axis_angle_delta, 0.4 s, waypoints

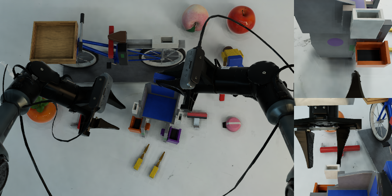R 417 -38 180, 19 87 -45, 98 -21 0, 14. L 352 72 89, -16 -74 -65, -98 22 0, 48. Camera 96 -8 934, 34 1 -94, 2 -100 0

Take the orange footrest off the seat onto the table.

right position: 0.4 -0.2 -0.2; rotation: -0.55 0.43 -0.72 1.4; gripper: 0.0
left position: -0.2 -2.0 -1.4; rotation: 0.23 0.75 0.63 4.9; gripper: 5.3
